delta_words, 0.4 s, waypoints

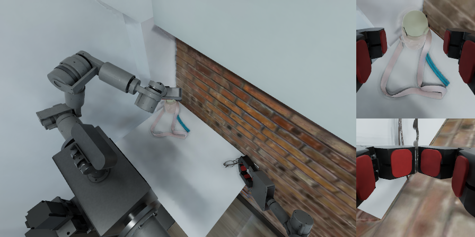R 397 1067 333, -17 54 82, -11 -84 53, 1. L -58 843 675, 5 84 55, 100 0 -9, 106. Camera 1106, 0 85 53, 100 0 0

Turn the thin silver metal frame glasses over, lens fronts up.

R down 5 tipnear 1 close 1 L left 3 up 1 away 2 tipaway 0
